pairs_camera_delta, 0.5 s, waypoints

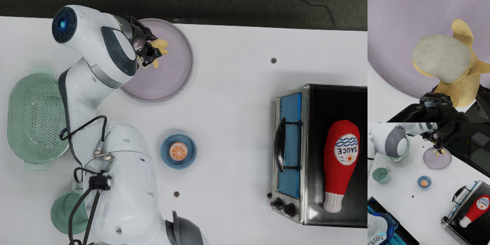R -77 -228 981, 35 -12 93, -41 -91 3, 31. Camera 1063, 4 -5 -100

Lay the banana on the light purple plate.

position x=-2 y=+2 z=+40 rotation rx=-0.1 ry=+0.0 rz=+0.1 grip=-31
